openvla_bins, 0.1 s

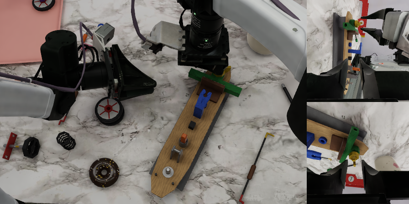R 139 -88 679, 4 41 91, 4 -91 40, 33. L -11 -42 664, 95 -15 27, 20 -38 -90, 25. Camera 697, -5 -41 -91

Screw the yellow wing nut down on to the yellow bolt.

128 129 130 128 128 128 96 128 128 128 128 128 128 72
